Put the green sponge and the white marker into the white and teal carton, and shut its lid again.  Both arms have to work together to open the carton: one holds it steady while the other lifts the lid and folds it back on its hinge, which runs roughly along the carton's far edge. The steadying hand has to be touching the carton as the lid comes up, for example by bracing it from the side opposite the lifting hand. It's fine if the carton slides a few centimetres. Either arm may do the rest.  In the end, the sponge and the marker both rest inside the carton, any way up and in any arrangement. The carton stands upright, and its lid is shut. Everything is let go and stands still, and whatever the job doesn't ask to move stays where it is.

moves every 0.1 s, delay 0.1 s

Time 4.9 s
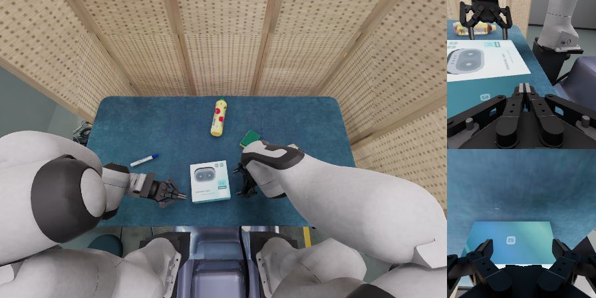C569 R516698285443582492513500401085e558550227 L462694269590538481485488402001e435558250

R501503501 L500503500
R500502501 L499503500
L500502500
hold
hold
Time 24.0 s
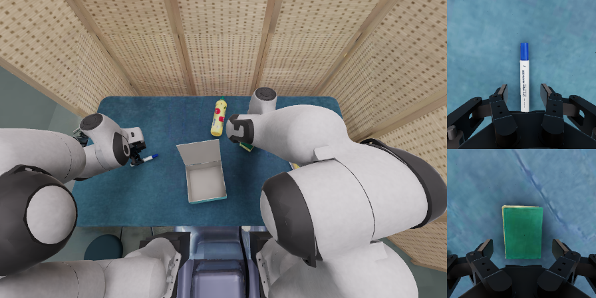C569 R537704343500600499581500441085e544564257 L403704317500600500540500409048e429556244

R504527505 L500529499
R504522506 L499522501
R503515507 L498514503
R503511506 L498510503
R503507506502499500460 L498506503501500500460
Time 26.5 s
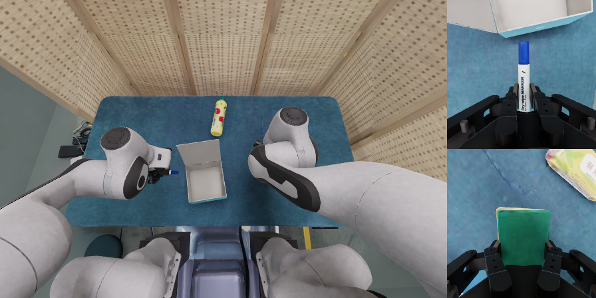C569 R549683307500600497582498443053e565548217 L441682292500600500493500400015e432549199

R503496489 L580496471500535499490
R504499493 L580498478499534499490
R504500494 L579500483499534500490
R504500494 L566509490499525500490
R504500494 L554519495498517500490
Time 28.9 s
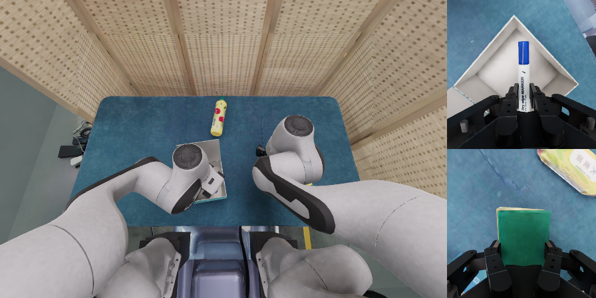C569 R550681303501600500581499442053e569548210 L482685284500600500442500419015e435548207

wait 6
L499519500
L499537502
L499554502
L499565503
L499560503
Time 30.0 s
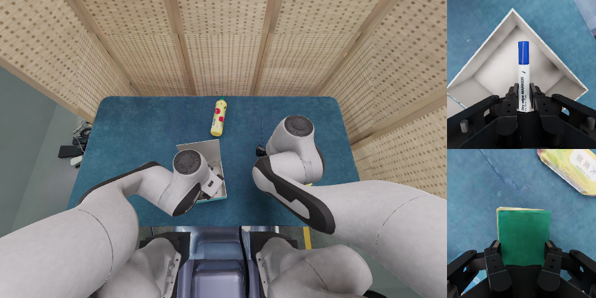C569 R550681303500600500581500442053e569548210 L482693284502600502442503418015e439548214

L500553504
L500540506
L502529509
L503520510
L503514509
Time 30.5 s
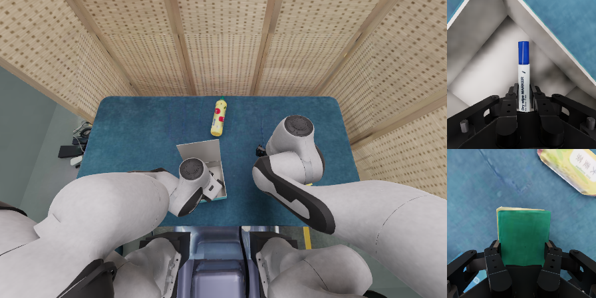C569 R550681303500600500581500442053e569548210 L481710283501600500442501419015e449552233

L503508508500500501517
L502504507500500501517
L503502506500500501517
L503500506500499500509
L503500505
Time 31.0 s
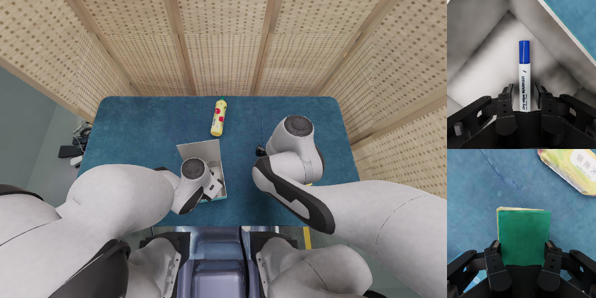C569 R550681303500600500582500442053e569548210 L481713283500600500441500419031e451554237

L503500505
L503500505
L503500505
L502501504
L502501502
hold
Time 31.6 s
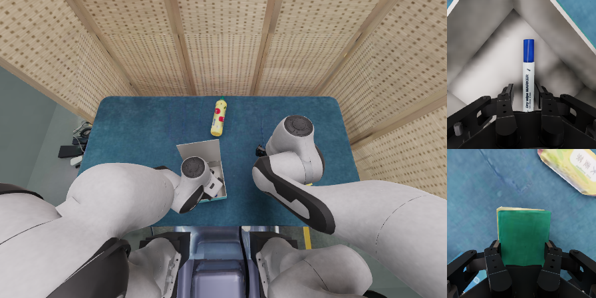C569 R550681303500600500582500442053e569548210 L481712285501600500442501418031e451554237

hold
L501486498
L500471498
L500447498
L498425498
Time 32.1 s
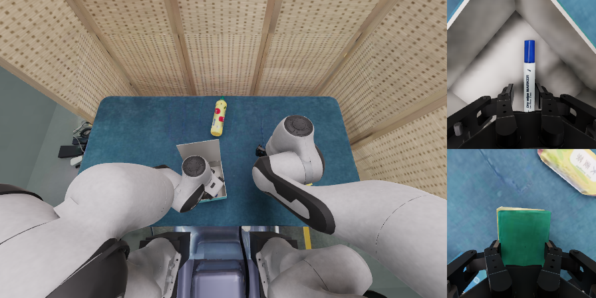C569 R550681303500600500582500442053e569548210 L482711285500600500442500418031e450553234

L496410497
L493403495
L472417494497498491495
L453434494494495482495
R476500494 L433458494490492475490
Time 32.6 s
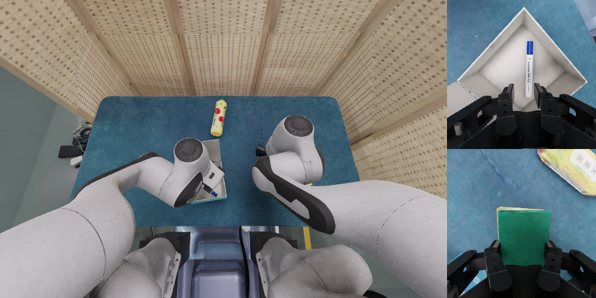C569 R550681303500600500582500442053e569548210 L480684288502600498445500416028e436548209

R451500489 L423476493488491471494
R430500484 L426485492487491468490
R418500481 L434488495487491467495
R416500480 L452484511488492467490
R418501481 L466480528488492467494
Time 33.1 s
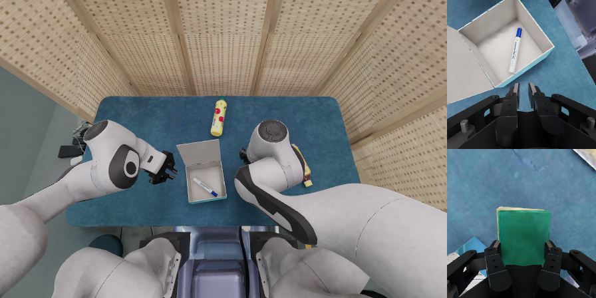C569 R531681298501600501582499443053e567548211 L451675289537592488461504408014e423550200

R419502484 L486477551488493469491
R418503487 L500479568488494472500
R417505489498503501490 L510483579488496474493
R416507489498503501490 L516486583488497475500
R427516492498502500490 L513495561491501483500
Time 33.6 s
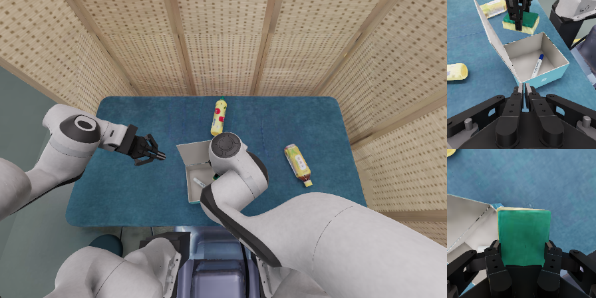C569 R502679290500600502582501443053e560548213 L444664307572569487480503402002e425550220

R439525494498502500490 L507502538495503490500
R460524498497502500490 L504502517499504494500
R476519501497502500490 L504495506501503494500
R486512503497502500490 L505489501502503494499
R490506503498502501490 L506486500503502494499
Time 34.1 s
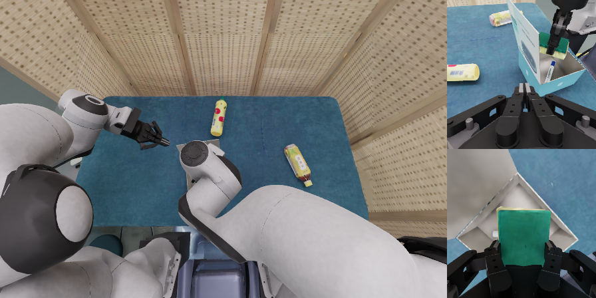C569 R486684287501600502582500443053e551549221 L445667320576562482480496402001e434555243

R491504502 L506487499503502494499
R491503502 L506488499503502494499
R492504501 L507488498503502494499
R492504501 L507488498503502494499
R492504501 L507488498503502494499
R492504501 L507488498503502494499
R492504501 L507488498503502494499
R493504501 L506490499502502495499
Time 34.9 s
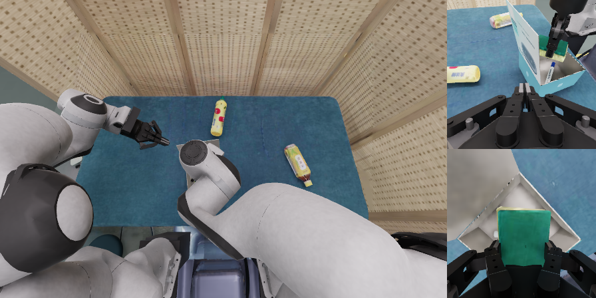C569 R485685287500600501582500442053e550549222 L445666320577561482479498402001e434555243

R494503501 L505492499502501497499
R497502501 L504495500
L503497500
L503497499
L503497499
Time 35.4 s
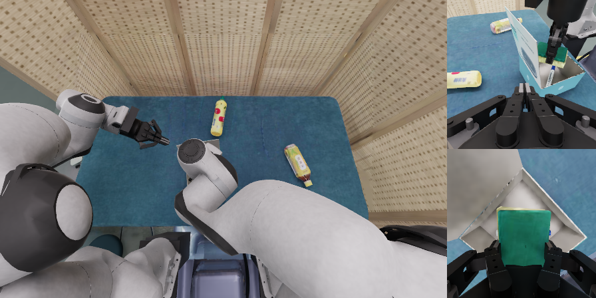C569 R484686288500600500581500442053e549550223 L446664320579559482478500402001e434555243

L503497499
L503497499
L503497499
L503497499
L502498499
L501499499
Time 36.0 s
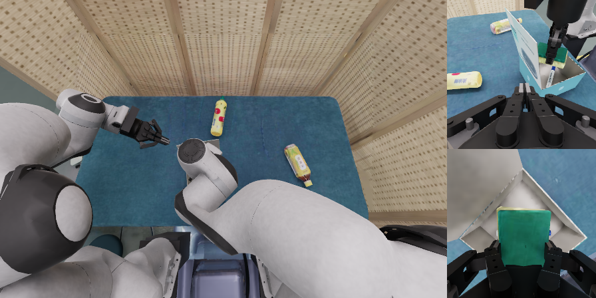C569 R484686288500600500581500441053e548550223 L446664320579559482478500402001e434555243

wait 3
R500514500
R500528500
R499542500
R500553499
R501553499
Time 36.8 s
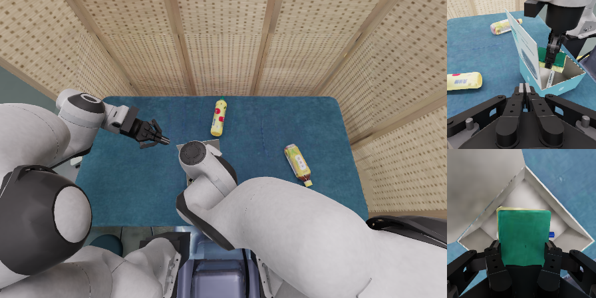C569 R483691288499600501581501442053e546551227 L447664320579559483478500402001e434554243

R501549500
R501540501
R501531502
R500522503
R499517504
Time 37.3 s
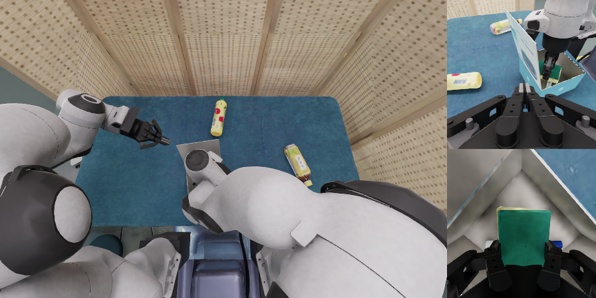C569 R484706287499600499581500441053e537555236 L447664320579559482478500402001e434554243

R499511504501499499526
R499508504501499499526
R500506504501499499526
R500505503501499499519
R500505503501499499510
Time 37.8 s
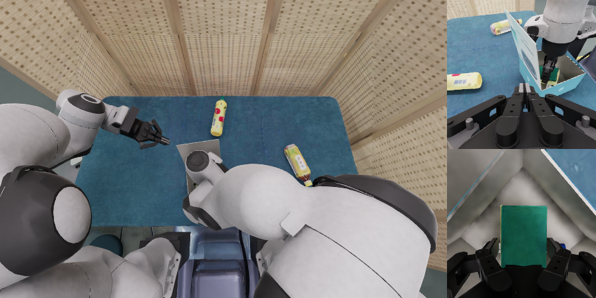C569 R483708287499600499581501441074e536557238 L447664320579559483478500402001e434554242

R500505503
R500505503
R500505503
R500505502
R500504502
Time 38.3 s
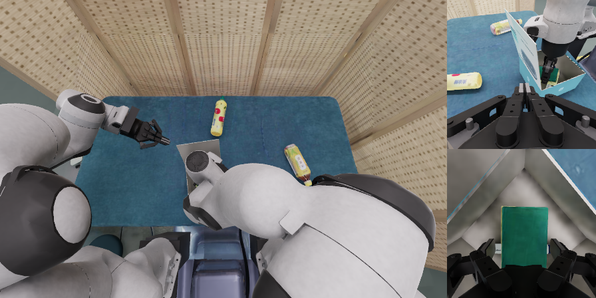C569 R483708287499600500582501443079e535557238 L447664320579559483478500402001e434554242

R500502501
hold
R501484501
R501467501
R501443500
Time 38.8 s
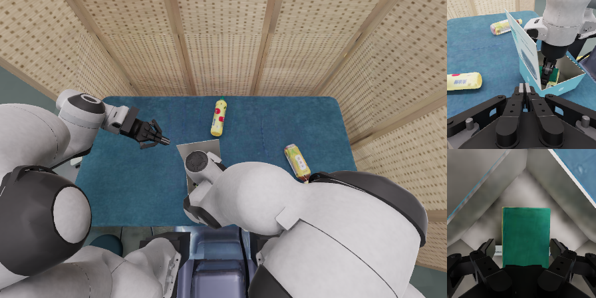C569 R483709288499600500582501443079e536557238 L447664320579559483478500402001e434554242

R503422497
R513412495 L511500501500502500499
R524411492 L522500503500504500499
R549434491 L531500504500504500499
R569457490 L535501505500503501499
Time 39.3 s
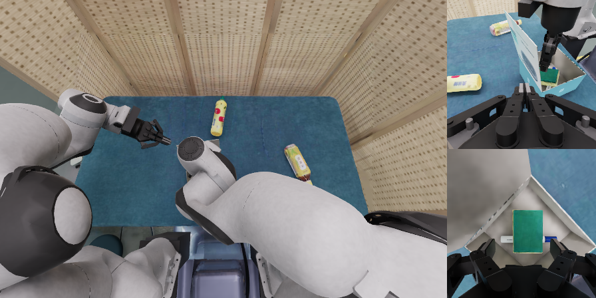C569 R484686292500600502581501442079e547551225 L449664320579558481477501403001e435554242

R585479489497499500500 L535501507
R591491488496499500500 L533501507
R591494487497499501505 L524497493
R589493488497498501505 L515494479
R587491488498497501500 L509491464
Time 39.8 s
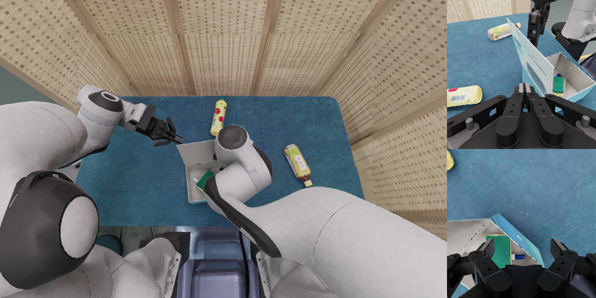C569 R513679295501600501580500440082e561548212 L461664320578559479474501404001e436554241

R584490488498497501500 L506489453
R558492486499497502500 L508491442
R531493484499497502500 L511494435
R510495483499497502500 L512503432
R500497483498496501500 L512511432
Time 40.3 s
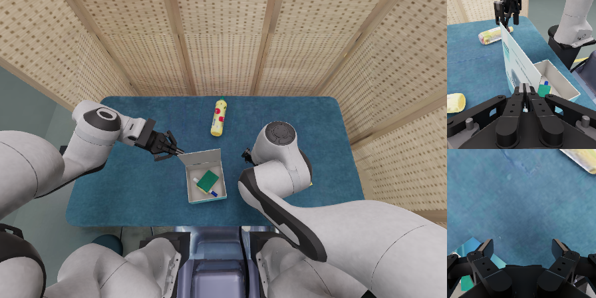C569 R537677297501600502580500439084e568549203 L463662304579558479474500403001e429550226

R500498484498497501500 L510523436
R499498485498497501500 L508532441
R499498485498497501500 L506541449
R499498485498497501500 L504548455
R499498485498497501500 L502546468
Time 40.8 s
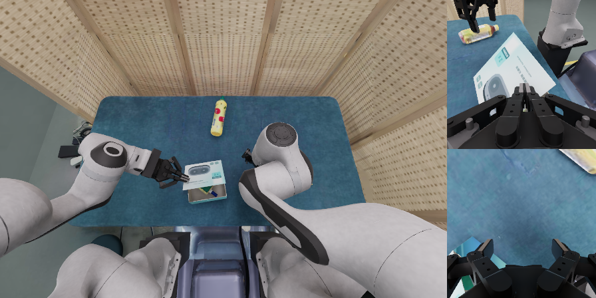C569 R537677296501600502580500440084e569549202 L468672282579558480475499403001e422549212

R499498486498497501500 L501543480
R499497487498497501500 L499537491
R499497491 L497533497
R499497494 L497528501500502503499
R499498495 L496525503500502503499
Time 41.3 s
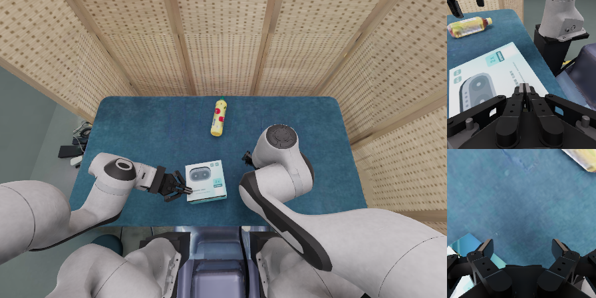C569 R537677294501600501581500441084e570549200 L469683274580557481477501403001e425549217

R499499495 L496521505500502502499
R499499495 L496518506500502502499
R499499495 L496516507500503502499
R499499496 L497515507500503502499
R499499497 L497512507500503502499
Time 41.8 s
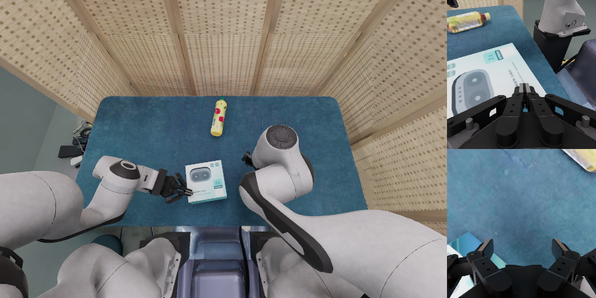C569 R537677293501600501581499442084e570549199 L469688273580557481477500403001e428549223

R499499497 L498510507
R499499498 L494490506
L490472505
L479459503500502501536
L469448503501500500536
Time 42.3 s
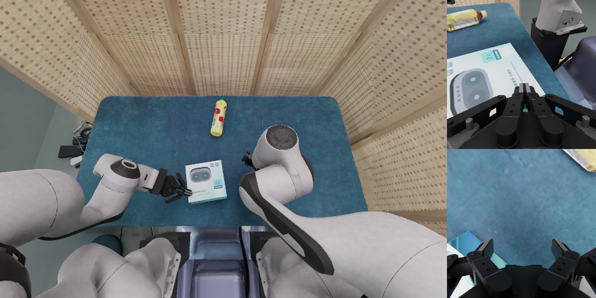C569 R537676293501600500582499442084e570550199 L468687273578559479474499403003e427549221

L460445500501498499540
L455447497501498499540
L467462496500498499540
L480477497500499500540
L491489498499500501540
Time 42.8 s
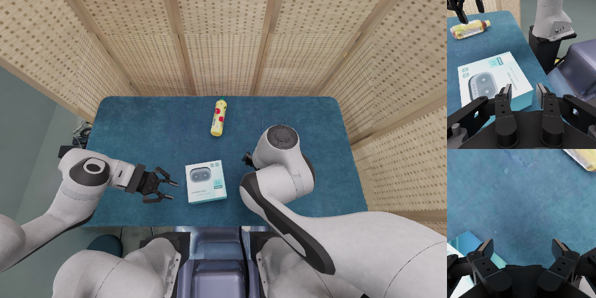C569 R537676293501600500582499442084e571550199 L455672273579558481476502403041e419550200

L496497496497501502540
L496500495497502502531
L496500496497502502523
L496499497497502502515
L496499497497502502507
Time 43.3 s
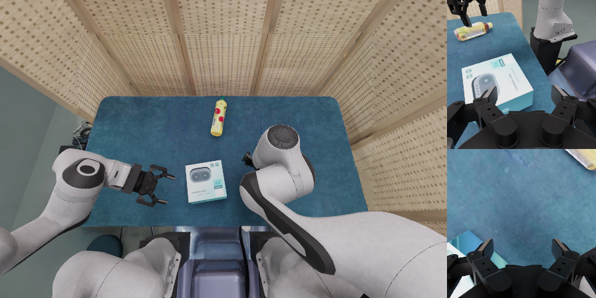C569 R537676293500600500582500442084e571550199 L455670273579558482476503403081e418551197

L496499497497502502500
L495499497497502502500
L495499497497502502500
L496499499
L496499500
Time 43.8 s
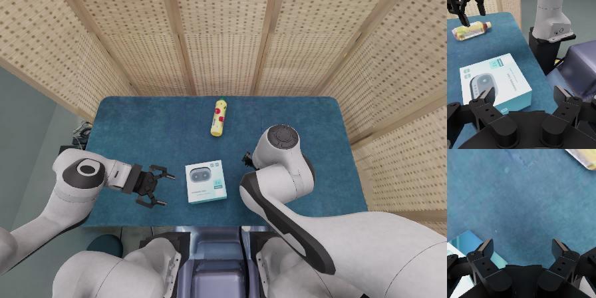C569 R537676293500600500582500442084e571550199 L455670272579558481476502403085e418551197

L496499500
L496499500
L496499500
L496499500
L496499501
L497499501
L498500501
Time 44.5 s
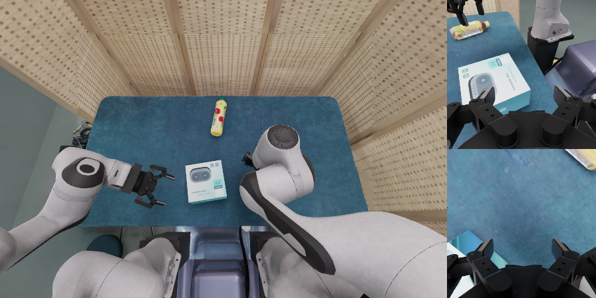C569 R537676293500600500582500442084e571550199 L454670272578559480475501403085e418551197

L498501500
L498501500
L498501500
L498501500
L498501500
L498501500
L498501500
L498501500
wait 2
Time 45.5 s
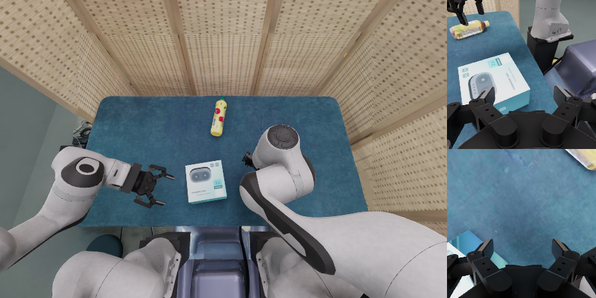C569 R537676293500600500582500442084e571550199 L454670272578559480475500403085e419551197

hold
hold
hold
hold
hold
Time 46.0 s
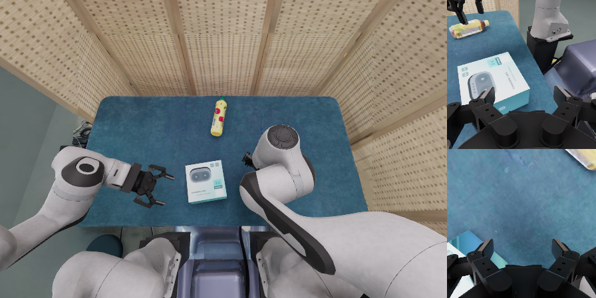C569 R537676293500600500582500442084e571550199 L454670272578559479475499403085e419551197

done
